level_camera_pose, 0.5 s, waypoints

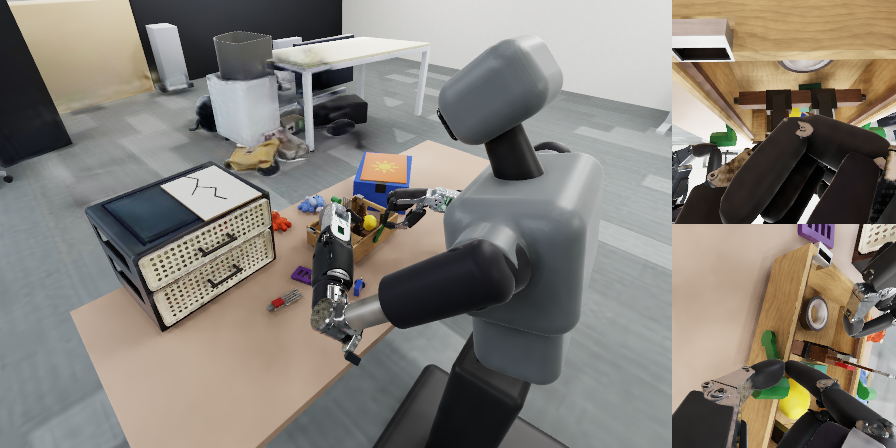R 137 584 795, -67 74 1, -70 -64 30, 0, tips 24 38 155, 9 47 145, -2 34 79, -16 33 80, -26 24 71. L 47 578 813, 45 69 57, -77 -4 64, 0, tips -24 39 155, -10 47 144, 2 34 81, 17 33 81, 27 23 72. Camera 679, 0 59 81, 100 0 0
R534646449433574501430436530000t500500500i500500500m500500500r500500500l500500500 L512644453545569557423496564000t500500500i500500500m500500500r500500500l500500500

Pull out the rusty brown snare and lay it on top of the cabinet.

L514645454547568556424499565040t500493503i500506502
